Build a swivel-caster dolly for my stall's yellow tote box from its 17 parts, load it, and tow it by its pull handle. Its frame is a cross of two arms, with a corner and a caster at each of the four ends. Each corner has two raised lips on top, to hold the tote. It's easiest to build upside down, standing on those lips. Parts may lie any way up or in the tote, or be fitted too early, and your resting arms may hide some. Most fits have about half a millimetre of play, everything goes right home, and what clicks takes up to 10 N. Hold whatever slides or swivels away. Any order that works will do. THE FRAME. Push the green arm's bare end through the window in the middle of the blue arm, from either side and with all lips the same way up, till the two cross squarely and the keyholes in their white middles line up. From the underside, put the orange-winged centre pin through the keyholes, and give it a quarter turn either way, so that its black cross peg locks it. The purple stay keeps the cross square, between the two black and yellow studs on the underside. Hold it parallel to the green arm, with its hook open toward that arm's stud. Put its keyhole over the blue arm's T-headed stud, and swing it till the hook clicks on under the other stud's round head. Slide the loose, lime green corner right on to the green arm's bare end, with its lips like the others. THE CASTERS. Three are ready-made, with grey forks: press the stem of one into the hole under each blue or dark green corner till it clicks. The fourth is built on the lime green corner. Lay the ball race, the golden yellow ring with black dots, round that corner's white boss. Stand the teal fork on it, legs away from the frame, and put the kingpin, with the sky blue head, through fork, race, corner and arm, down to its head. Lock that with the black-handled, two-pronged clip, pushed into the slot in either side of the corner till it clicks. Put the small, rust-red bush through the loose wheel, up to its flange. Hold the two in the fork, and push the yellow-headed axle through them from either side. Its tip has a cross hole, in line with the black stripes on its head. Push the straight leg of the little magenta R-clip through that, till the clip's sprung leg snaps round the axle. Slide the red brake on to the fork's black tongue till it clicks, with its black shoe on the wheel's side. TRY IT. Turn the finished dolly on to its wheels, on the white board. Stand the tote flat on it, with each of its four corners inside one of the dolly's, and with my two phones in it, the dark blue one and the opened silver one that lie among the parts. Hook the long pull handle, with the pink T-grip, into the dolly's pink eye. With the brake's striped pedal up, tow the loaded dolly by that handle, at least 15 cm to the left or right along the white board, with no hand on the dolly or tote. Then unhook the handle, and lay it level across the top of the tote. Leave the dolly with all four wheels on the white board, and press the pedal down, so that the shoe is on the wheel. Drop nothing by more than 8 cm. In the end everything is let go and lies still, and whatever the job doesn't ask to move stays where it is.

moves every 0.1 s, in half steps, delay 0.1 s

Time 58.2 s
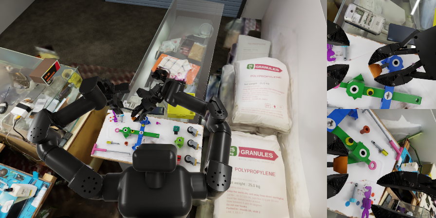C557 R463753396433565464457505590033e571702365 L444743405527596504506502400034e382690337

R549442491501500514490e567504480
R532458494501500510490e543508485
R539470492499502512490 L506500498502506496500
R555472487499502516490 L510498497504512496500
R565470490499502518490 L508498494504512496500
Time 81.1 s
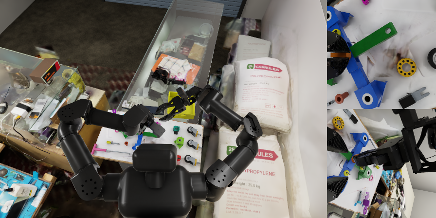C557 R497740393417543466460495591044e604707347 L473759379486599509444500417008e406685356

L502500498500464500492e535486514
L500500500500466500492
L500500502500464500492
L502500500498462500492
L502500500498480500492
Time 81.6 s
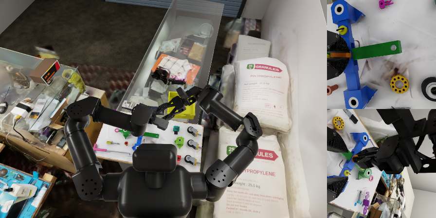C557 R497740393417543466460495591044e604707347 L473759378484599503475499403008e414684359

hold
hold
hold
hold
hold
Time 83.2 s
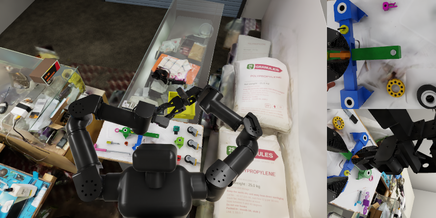C557 R497740393417543466460495591044e604707347 L473759378484599503477499403016e417680359

hold
hold
L504468500
L508436500
L497444512508484496500
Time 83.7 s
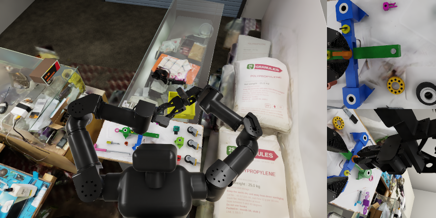C557 R497740393417543466460495591044e604707347 L474755378484599502477498403016e417677359

L483468519514470497500
L471474522518460497500e518412467
L466476526520456497500e514422467
L462480526520452497500e506442472
L462482526520452495500e498454472
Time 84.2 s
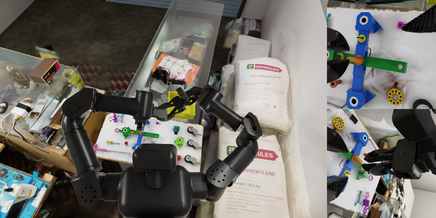C557 R497740393417543466460495591044e604707347 L470750381485599509499509400016e419662353

L462486526518452495500e494450468
L460490528516454495500
L458492528516460495500
L461496522514464495500
L461500522514464495505e490460463
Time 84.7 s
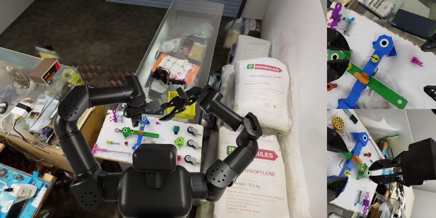C557 R497740393417543466460495591044e604707347 L463748387486597518537522410016e418651346

L461502520514464495505e490466465
L457502517514464495500
L461504516512464493500
L463506516512464493500
L463508516513466491500
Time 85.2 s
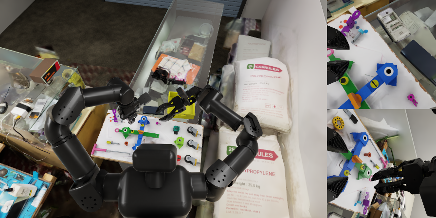C557 R497740393417543466460495591044e604707347 L454748393486595527568530433020e412646338

L463510514513466491500
L465512512513466491500
L467514512511466489500
L465514512511466487500
L465516512513466487500e449528485
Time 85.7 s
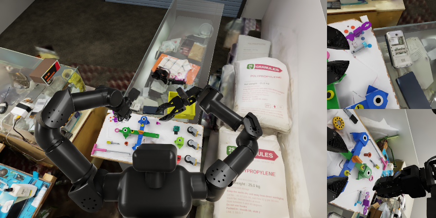C557 R497740393417543466460495591044e604707347 L446750398486593535588528461020e403648333

L467518510513466487500e449532485
L471522508511468487500
L469522508509468487500
L469522508509468485500
L469524510511468485500
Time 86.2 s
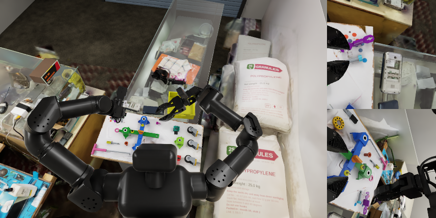C557 R497740393417543466460495591044e604707347 L438753404486589543598518494020e391655329

L471524508511470485500e455546485
L478522505509476487500e461544488
L486518503507482488500
L492510500502490494500
L492512500500492496500
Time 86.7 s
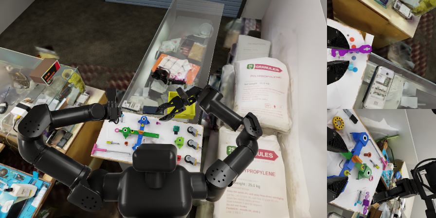C557 R497740393417543466460495591044e604707347 L433756406486587547599508515020e383663326

L490512501502490494500
L488514499502488494500
L488512501504488494500
L488512501504490494500
L492512498502494496500
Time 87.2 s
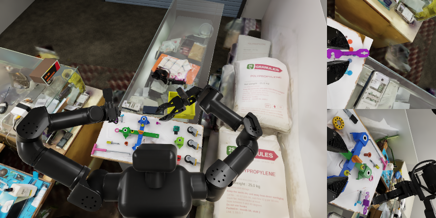C557 R497740393417543466460495591044e604707347 L430757408486586550597501525020e381665325

L496508496
L500506496
L500506496
L500504496
L500504496
L500504498
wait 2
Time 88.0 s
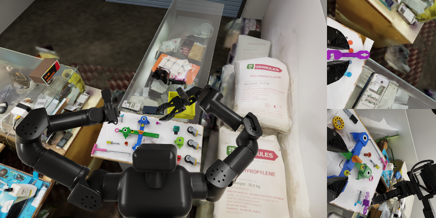C557 R497740393417543466460495591044e604707347 L430759408486586550597501526020e381667325

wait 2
L498514506498498498500
L495524512
L493524512
L495520510
L497516510
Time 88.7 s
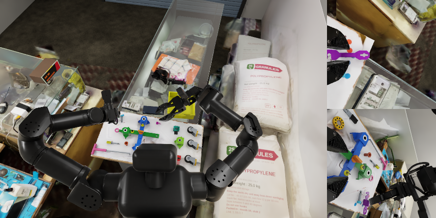C557 R497740393417543466460495591044e604707347 L430763409487586549596500526020e381668327

L497514510
L497512510
L498512508
L498506506
L498504506
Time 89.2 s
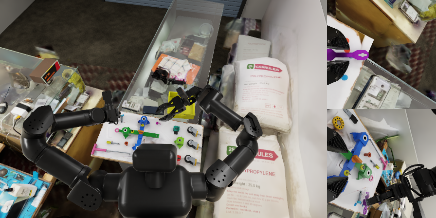C557 R497740393417543466460495591044e604707347 L429766411487586549596500526020e382668329

L498506506
L498504504500500500479
L498500504500498500479
L500498502500498500487
L500500500500500500493
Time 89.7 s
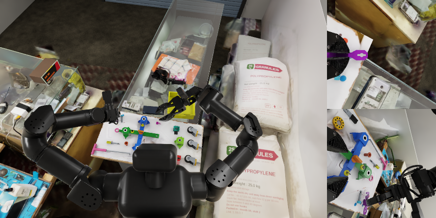C557 R497740393417543466460495591044e604707347 L429767412486586549596500527007e383668329

L500500500500500500493
L500500502500500500493
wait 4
R500502500500502498500 L506476496498506502493
R498504498 L510450495494514502493
R498506494500504496500 L516450499494524504493
R496512492500506492500 L520464499492532504493
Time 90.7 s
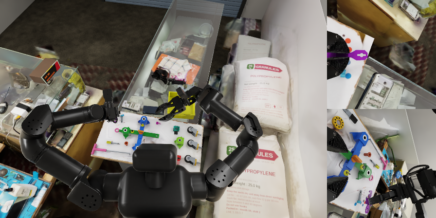C557 R497741393417544467461495592044e604707346 L431761410490589545599503517007e384665329

R497514488499508490500 L522476493488534503493
R495516484499510490500 L520474497490534505493
R493518482499512488496 L520478497492534504493e512492509
R493518480499514488500 L522480495494534502493e508498508
R491518477499514488500 L524482493492534502493
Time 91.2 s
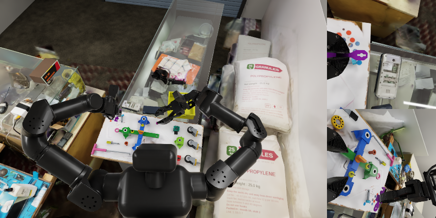C557 R495745390418552476471499596042e607704344 L437757407502593537598505483007e387660330

R491522475499516486500 L524482493492536502493
R492522473501516486500 L522484495494536500493
R492522473501516488500 L522486493494536500493
R492522473499518488495 L523488491496536500493
R492524473499518488495 L524488493496536500493e501510510
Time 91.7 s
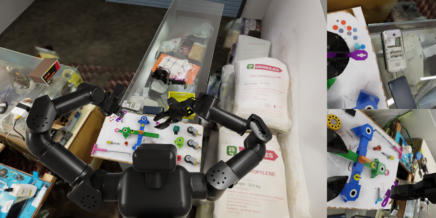C557 R493750385421561488486501599040e610702341 L443754404512595528589503454007e390659332

R491522475501518488500 L525492491496536498493
R491518475501518490500 L529492492498536494493
R491516477500516492500 L527494490498536494493
R493518480502516492500 L527496488498538496493
R493516480502514492500 L525498487500538496493
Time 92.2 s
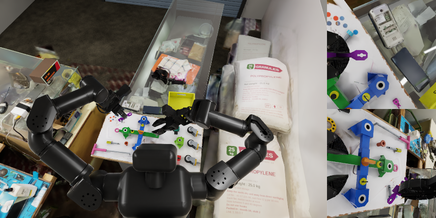C557 R491756380427568504506501600036e610702341 L450753401524595518565498424007e390662334

R493516478500512494500 L527498488500536494493
R493514484500510496500e496514504 L529500488500536492493
R495512486500508496500e496516504 L527502488501538490493e484524497
R495508490 L527504486503536490493e480526497
R496506492500504498500 L529504486505536490493
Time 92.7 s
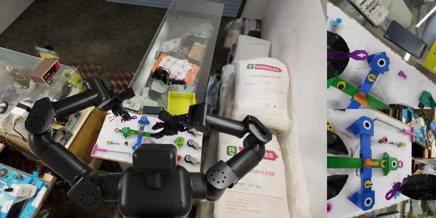C557 R489758377430570510515501599036e610703341 L455753398534594509538495408007e388665334

R500504496 L529504486505536488493
R500500494 L525508485503536488493
L521512485503532490493
L519510489505526490493
L515506489504522492493
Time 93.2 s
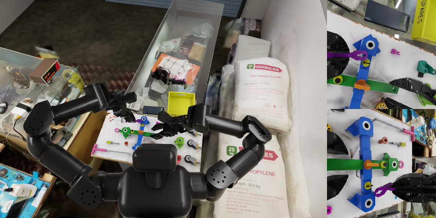C557 R489759376430571511516501599036e609703342 L462754395544590500507497400007e385670334

L506504492502512496493
L508504494502510496493
L510504495502516494493
L512506493502518492493e492524502
L510506495504516492493e490524499
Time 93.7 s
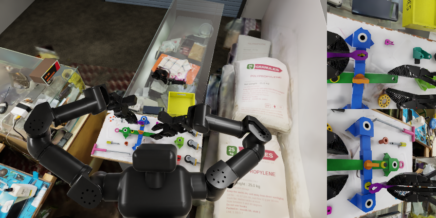C557 R489759376430571511516500599036e609703342 L465756392549587495491499400007e384673334

L508502496502508494493
hold
L500496502
L500496502
L502496502
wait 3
R486514503
R476526505
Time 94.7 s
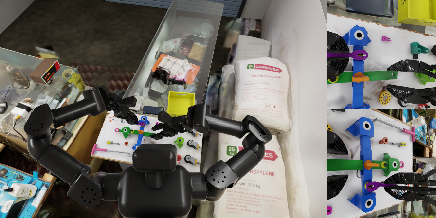C557 R488759376431571512516500599036e609704342 L466756392551586494487501401007e383675334

R474528502
R482520503
R484516503
R486516503
R488514503
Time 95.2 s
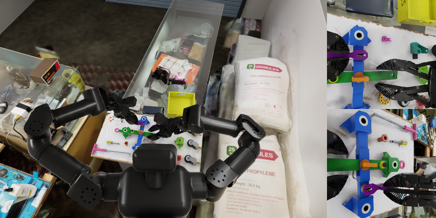C557 R484764377431571511516500599036e605707346 L466756392551586494487501401007e383675334

R488512503
R488512503
R492510502
R494510502
R492508504
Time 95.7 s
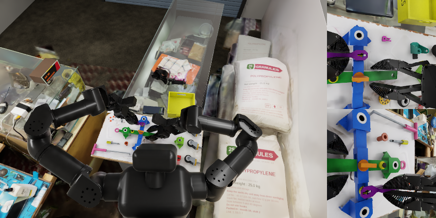C557 R482767377431571511516500599036e603708347 L466756392551586494487501401007e383675334

R494506502500498502464
R496504502500500502464
R500504502500500500475
R500504500500500498477
R502504500500500498477
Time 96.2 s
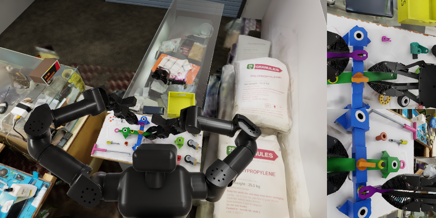C557 R481767377430570511516500599024e603709347 L466756392551586494488501401007e383675334

R502504500500500500477
hold
hold
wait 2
L498502502500500504493
L498506502
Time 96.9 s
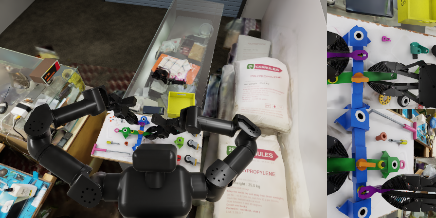C557 R481767377430570511516500599024e603709347 L466756392550586494488501401007e383675334

L498508500
L496510500500500504493
L496508500
L496508500
L494508500
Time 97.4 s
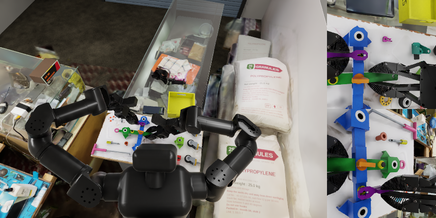C557 R481767377430570511516500599024e603709347 L466757392549587494487501401007e383675334

L492506500
L494506500
L496506500
L498506498
L500506498
L500506498
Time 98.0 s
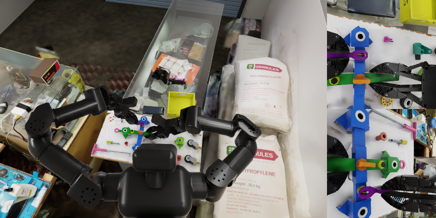C557 R481767377430570511516500599024e603709347 L465757393549587495488501401007e383675334

L500506498
L498506498
L498506498
L498510498
L498514498
L496512498
L496512498
L494512498
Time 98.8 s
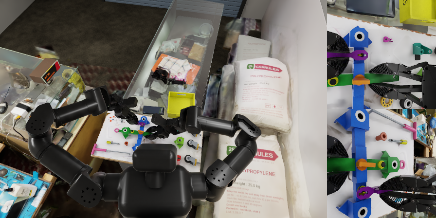C557 R481767377430570511516500599024e603709347 L466758393549587495487501401007e383675335

L494510498
L494510498
L494510498
L494510498
L494510498
L492504498
L490496497498498504493
L492496498
L496498498
L500502496
L500506496
L502506496
L504504496
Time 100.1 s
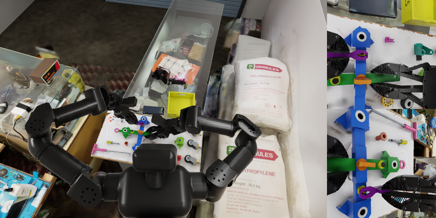C557 R481767377430570511516500599024e603709347 L465757393548587495488501401007e383675334

L502504496
L500504496
L498504496
L496504496
L496504498
L496504498
L498504498
L500506500
L500510500
L500512500
